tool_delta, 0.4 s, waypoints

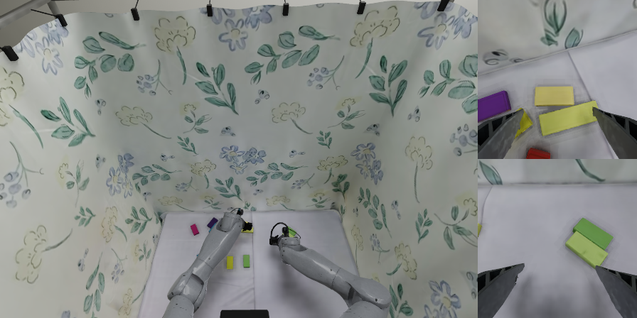R 181 1192 545, 3 82 58, 100 0 -4, 77. L -25 1196 628, 16 87 47, 95 -2 -30, 78. Camera 1254, -2 73 68, 100 3 0

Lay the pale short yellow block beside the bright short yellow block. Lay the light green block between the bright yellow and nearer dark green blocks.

R506515509476499535501 L502495500502501501501
